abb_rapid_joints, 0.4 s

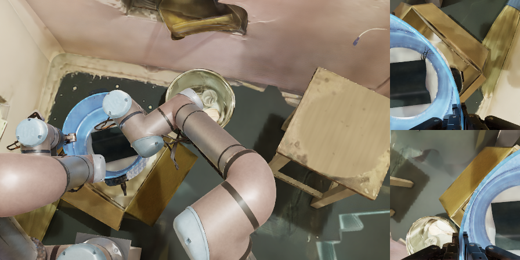R joints 134 -41 81 -124 -99 28, 439 242 -77, 5 -18 -98, -29 94 -18, 7. L joints 100 -67 144 -175 -89 -6, 357 515 -76, 14 4 -99, -29 96 0, 5. Camera 96 40 1369, 24 3 -97, 14 -99 0
T_ROB_R: MoveAbsJ [134.0,-41.2,80.5,-124.1,-98.9,28.1], vmax, fine, tool0;
T_ROB_R: g_MoveTo 7.3;
T_ROB_L: MoveAbsJ [100.4,-67.1,144.3,-174.7,-88.7,-5.8], vmax, fine, tool0;
T_ROB_L: g_MoveTo 4.8;

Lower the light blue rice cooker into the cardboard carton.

T_ROB_R: MoveAbsJ [135.2,-38.8,77.6,-123.1,-98.8,29.1], vmax, fine, tool0;
T_ROB_R: g_MoveTo 0.0;
T_ROB_L: MoveAbsJ [103.3,-64.5,143.3,-176.5,-89.1,-3.1], vmax, fine, tool0;
T_ROB_L: g_MoveTo 0.0;
